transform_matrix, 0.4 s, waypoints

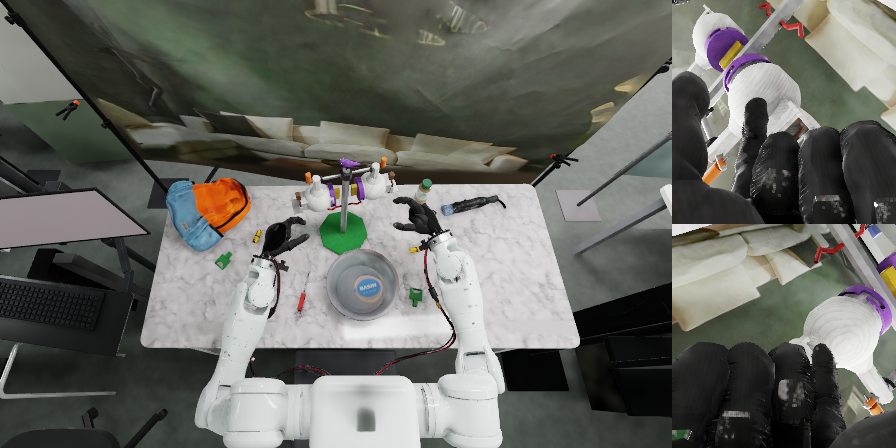R 555 -156 305, 7 96 -26, -100 6 -6, 65, tips -53 -124 186, -41 -205 184, -14 -128 91, -2 -131 77, 6 -133 70. L 495 147 332, 21 -97 -7, 97 22 -5, 34, tips -38 142 197, -19 175 194, -29 126 96, -17 127 82, -2 122 75. Camera 47 55 1313, 43 -1 -90, -1 -100 0
right matrix: 0.038 -0.997 0.074 0.555 -0.267 0.061 0.962 -0.156 -0.963 -0.056 -0.263 0.305; gripper: 0.065; thumb: -0.053 -0.124 0.186; index: -0.041 -0.205 0.184; middle: -0.014 -0.128 0.091; ring: -0.002 -0.131 0.077; little: 0.006 -0.133 0.070
left matrix: -0.059 0.975 0.214 0.495 0.054 0.217 -0.975 0.147 -0.997 -0.046 -0.066 0.332; gripper: 0.034; thumb: -0.038 0.142 0.197; index: -0.019 0.175 0.194; middle: -0.029 0.126 0.096; ring: -0.017 0.127 0.082; little: -0.002 0.122 0.075

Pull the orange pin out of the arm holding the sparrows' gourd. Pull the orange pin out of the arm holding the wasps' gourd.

right matrix: 0.030 -0.998 -0.061 0.627 -0.103 -0.063 0.993 -0.160 -0.994 -0.024 -0.104 0.413; gripper: 0.038; thumb: -0.036 -0.139 0.184; index: -0.027 -0.187 0.181
left matrix: -0.017 0.960 0.278 0.546 0.017 0.278 -0.960 0.176 -1.000 -0.012 -0.021 0.428; gripper: 0.029; thumb: -0.036 0.145 0.196; index: -0.018 0.172 0.193
